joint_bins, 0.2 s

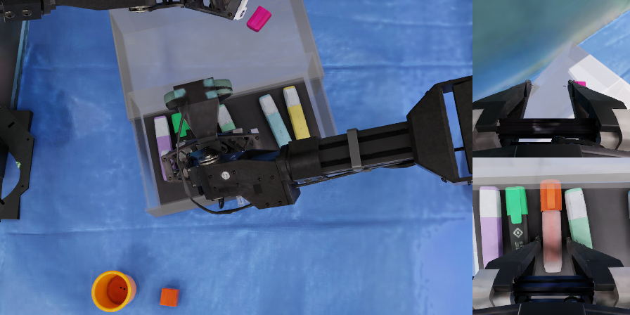R joints 4 45 -17 -29 64 95, 36 67 24, 44 10 -89, 24 -97 2, 33. L joints 22 5 18 42 34 -61, 255 44 188, 58 -40 -71, -58 -82 -1, 47. Camera -166 1 782, 23 3 -97, 1 -100 -3

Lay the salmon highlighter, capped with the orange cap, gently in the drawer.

128 128 128 128 128 128 120 128 128 128 128 128 128 177
